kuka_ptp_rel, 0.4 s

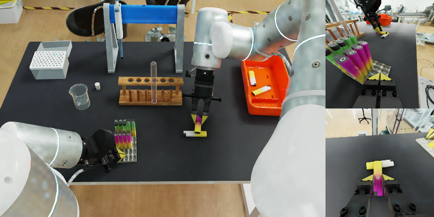R joints -129 27 -31 79 -21 20 -72, 691 -128 20, -61 10 -79, 17 98 -1, 21. L joints 80 76 68 117 61 96 -11, 550 138 20, 31 -64 -71, -91 -43 -1, 0. Camera 66 24 859, 63 -2 -78, -2 -100 1

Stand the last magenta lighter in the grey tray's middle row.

R: PTP_REL {A1 -1.08, A2 3.64, A3 3.78, A4 1.53, A5 -2.41, A6 -2.86, A7 1.76}
R: GRIP(12.3)
